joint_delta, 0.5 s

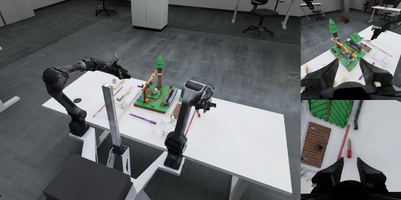R joints -13 112 -64 20 31 -46, 409 -349 59, 28 7 -96, 30 -95 1, 38. L joints -6 68 -48 -61 37 71, 323 132 277, 63 -57 -53, -68 -73 0, 58. Camera -614 -423 926, 72 31 -62, 38 -92 -1

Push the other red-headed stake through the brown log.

R501502507510499491501 L500500500500500500501
